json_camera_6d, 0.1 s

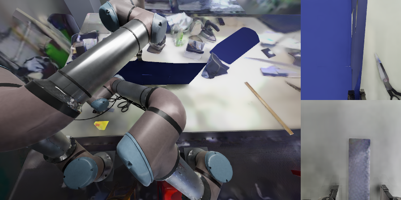R -363 64 796, -2 44 90, 14 -89 44, 60. L -65 -259 635, -2 43 90, 3 90 -43, 9. Camera 769, 2 -44 -90
{"right": {"position": [-0.363, 0.064, 0.796], "rotation": [-0.990, -0.135, 0.042, 0.139, -0.889, 0.437], "gripper": 0.060}, "left": {"position": [-0.065, -0.259, 0.635], "rotation": [0.999, -0.015, 0.033, 0.028, 0.902, -0.432], "gripper": 0.009}}

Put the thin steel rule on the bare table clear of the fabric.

{"right": {"position": [-0.363, 0.066, 0.799], "rotation": [-0.990, -0.135, 0.043, 0.140, -0.889, 0.437], "gripper": 0.060}, "left": {"position": [-0.065, -0.259, 0.635], "rotation": [0.999, -0.015, 0.034, 0.028, 0.902, -0.431], "gripper": 0.000}}
